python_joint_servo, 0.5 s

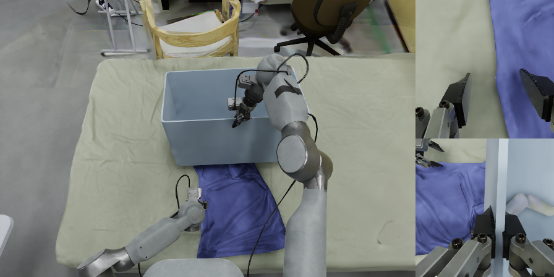R joints 38 81 -111 23 71 -1 -87, 653 -113 366, -11 33 -94, 99 8 -9, 8. L joints 41 -67 30 -93 -88 30 -68, 432 46 40, 37 -1 -93, -2 -100 1, 49. Camera 66 -30 1352, 47 2 -88, 0 -100 -2
right.servo_j([0.656, 1.411, -1.929, 0.403, 1.236, -0.016, -1.515])
right.gripper.move(0.008)
left.servo_j([0.709, -1.178, 0.520, -1.626, -1.531, 0.526, -1.181])
left.gripper.move(0.049)

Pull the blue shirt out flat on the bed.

right.servo_j([0.659, 1.410, -1.938, 0.407, 1.240, -0.017, -1.511])
right.gripper.move(0.000)
left.servo_j([0.646, -1.172, 0.610, -1.594, -1.568, 0.466, -1.172])
